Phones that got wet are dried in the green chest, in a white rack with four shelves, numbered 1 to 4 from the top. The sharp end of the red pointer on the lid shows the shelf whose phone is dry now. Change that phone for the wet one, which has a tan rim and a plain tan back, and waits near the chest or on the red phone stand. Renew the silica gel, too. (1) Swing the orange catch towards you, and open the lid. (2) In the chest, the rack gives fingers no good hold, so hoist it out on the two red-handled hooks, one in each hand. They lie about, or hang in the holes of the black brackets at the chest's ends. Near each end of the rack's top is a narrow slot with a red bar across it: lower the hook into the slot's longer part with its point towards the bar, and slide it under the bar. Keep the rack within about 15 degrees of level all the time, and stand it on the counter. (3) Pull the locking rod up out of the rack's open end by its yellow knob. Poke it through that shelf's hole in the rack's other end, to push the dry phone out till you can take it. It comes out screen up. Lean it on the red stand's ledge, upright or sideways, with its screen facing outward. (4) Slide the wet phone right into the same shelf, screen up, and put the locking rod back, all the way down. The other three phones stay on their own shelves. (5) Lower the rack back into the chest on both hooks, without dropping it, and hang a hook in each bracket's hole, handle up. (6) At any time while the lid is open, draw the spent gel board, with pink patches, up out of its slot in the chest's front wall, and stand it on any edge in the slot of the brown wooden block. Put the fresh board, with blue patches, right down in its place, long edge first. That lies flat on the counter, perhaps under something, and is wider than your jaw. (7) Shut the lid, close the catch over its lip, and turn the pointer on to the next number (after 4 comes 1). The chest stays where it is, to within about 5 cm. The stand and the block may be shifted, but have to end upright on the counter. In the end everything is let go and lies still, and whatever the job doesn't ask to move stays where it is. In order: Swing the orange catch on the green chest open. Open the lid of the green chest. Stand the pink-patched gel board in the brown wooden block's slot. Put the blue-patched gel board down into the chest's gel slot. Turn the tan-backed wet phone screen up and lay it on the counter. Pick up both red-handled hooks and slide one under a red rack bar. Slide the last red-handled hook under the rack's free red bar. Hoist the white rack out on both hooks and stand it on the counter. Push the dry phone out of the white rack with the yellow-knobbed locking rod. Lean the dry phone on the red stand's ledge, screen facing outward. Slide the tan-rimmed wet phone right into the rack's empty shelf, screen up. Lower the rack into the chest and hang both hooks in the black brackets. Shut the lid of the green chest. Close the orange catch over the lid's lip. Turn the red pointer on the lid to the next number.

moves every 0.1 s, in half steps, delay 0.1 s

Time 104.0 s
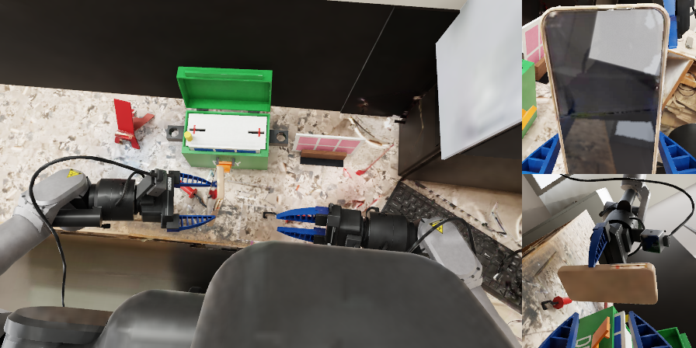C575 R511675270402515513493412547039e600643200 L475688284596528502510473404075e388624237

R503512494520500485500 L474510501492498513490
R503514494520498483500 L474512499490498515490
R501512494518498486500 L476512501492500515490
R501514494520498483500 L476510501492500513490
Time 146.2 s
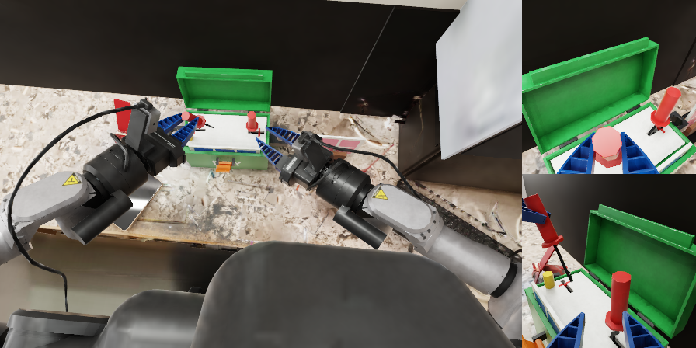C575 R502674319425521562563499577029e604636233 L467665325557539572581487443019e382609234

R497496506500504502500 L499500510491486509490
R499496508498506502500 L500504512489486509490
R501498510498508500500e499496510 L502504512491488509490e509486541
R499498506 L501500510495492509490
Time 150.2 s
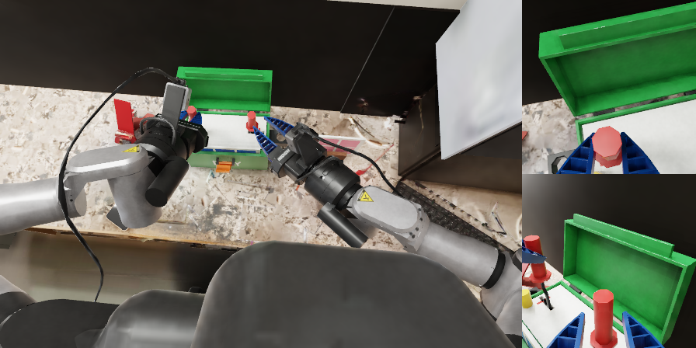C575 R501672324433520571573501569029e602636237 L465675331518567572597501475019e393614258

L502510500
L502510500
L504510499
L504512499
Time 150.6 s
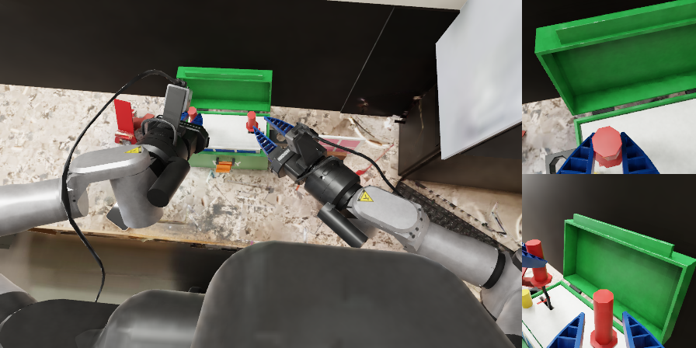C575 R501672324433520571573501569029e602636237 L465677331518567572597501475019e393615258

L502508500
L500506500
L502506500
L502508500
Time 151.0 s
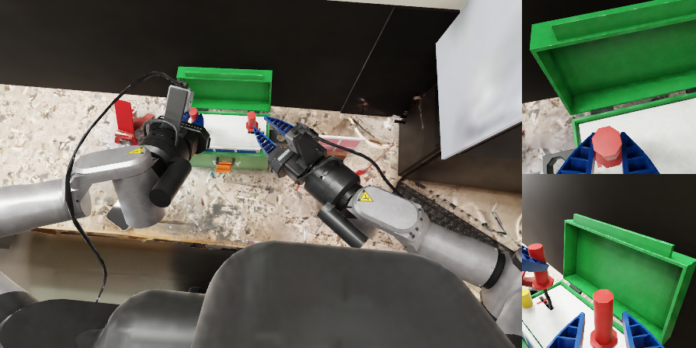C575 R501672324433520571573501569029e602636237 L465678331518567572597501475019e394616258

L502508500
L502506500
hold
hold
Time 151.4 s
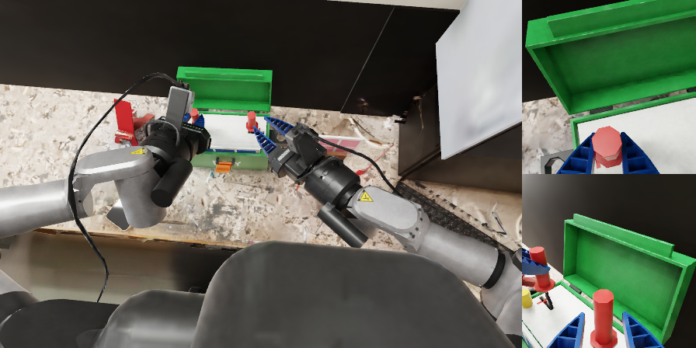C575 R501672324433520571573501569029e602636237 L465679331518567572597501475019e394617258

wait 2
L500500498500500500522
L500500500500500500522
L500500500500500500519
hold
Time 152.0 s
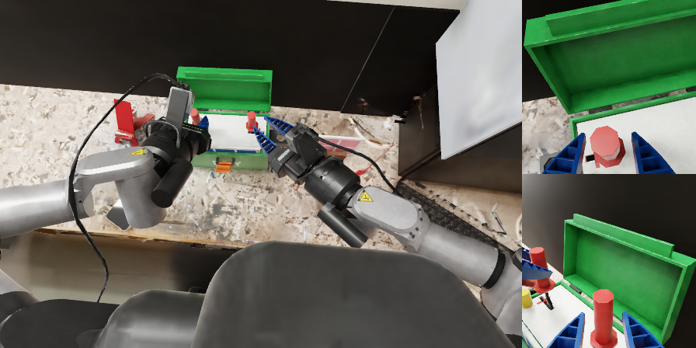C575 R501672324433520571573501569029e602636237 L466679331518567572597501475038e394617258

hold
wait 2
R498500502500502500505 L500500500511512492500
R497500504500502500505 L502498502520522485500
R495500505 L490506497520522485500
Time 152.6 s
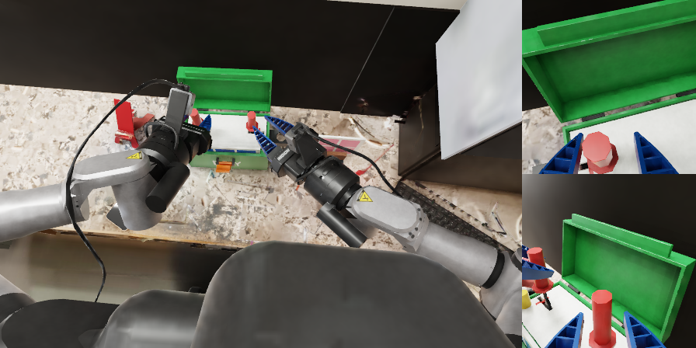C575 R501672324433520572573501568032e602636238 L467678332526561575595498469040e392616255

R497502504 L492502499520524483500
R497504504 L490504497520524483500
R497504504 L488504500520522485500
R497502506 L492506499520522485500
